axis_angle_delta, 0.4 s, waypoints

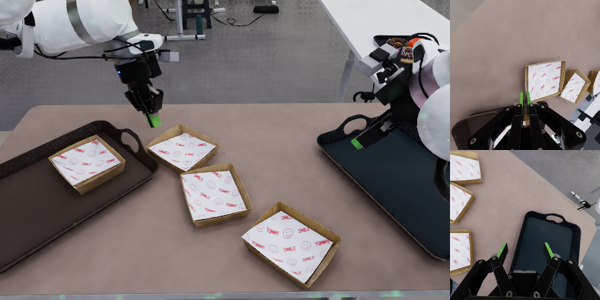R 443 -297 146, 48 18 -86, 61 -77 18, 87. L 596 180 75, -20 -24 -95, -61 -73 32, 9. Camera -82 17 564, 75 -2 -66, -3 -100 0

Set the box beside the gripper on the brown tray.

left position: 0.4 -0.8 -0.7; rotation: -0.74 0.64 -0.17 0.7; gripper: 1.0
